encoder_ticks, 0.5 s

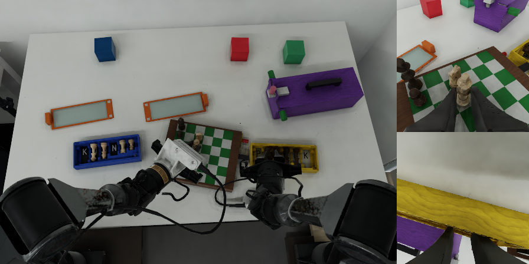R joints 58 98 -23 -86 46 -47, 253 -195 31, 71 -22 -67, 6 96 -26, 19. L joints -52 104 -28 -10 -42 -1, 271 7 62, 65 -58 -49, -67 -74 0, 15. Camera 0 -1 853, 37 -1 -93, -3 -100 0
2712,3164,1791,1072,2569,1517,19,1457,3228,1727,1938,1571,2040,15

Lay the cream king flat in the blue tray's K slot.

2711,3086,1806,1085,2569,1516,18,1467,3177,1741,1950,1583,2056,0
